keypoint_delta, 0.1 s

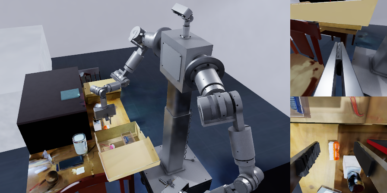R -313 1184 1339, 0 100 -1, -91 0 -41, 57. L 103 1265 874, -67 24 71, 73 0 68, 0. Base. Camera 1333, 0 56 83, 100 0 0

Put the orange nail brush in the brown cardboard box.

R491538535503501501493500501 L500500500500500500500500500 B500500500
